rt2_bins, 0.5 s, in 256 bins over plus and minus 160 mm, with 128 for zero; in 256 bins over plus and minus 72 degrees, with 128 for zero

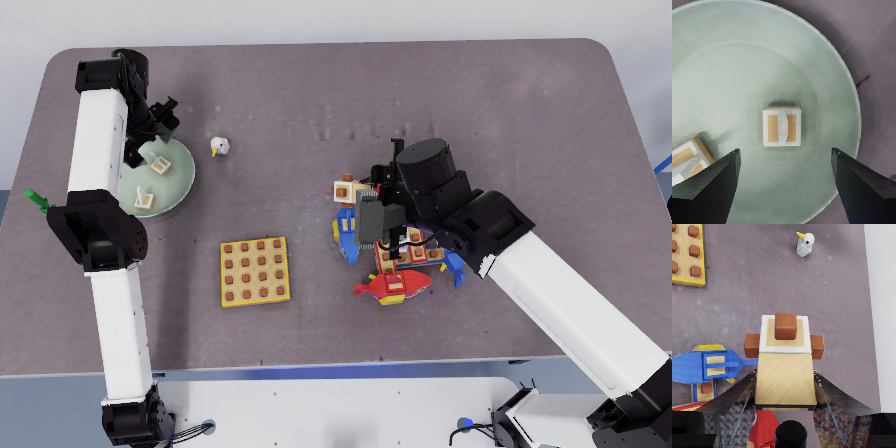R 334 -47 237, 52 51 -69, 80 -1 60, 31. L 513 362 77, 10 11 -99, 82 -58 2, 56. Camera 2 5 866, 41 -1 -91, 0 -100 1

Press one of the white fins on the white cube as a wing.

0 128 128 128 128 128 128 255 131 131 102 128 131 128 93
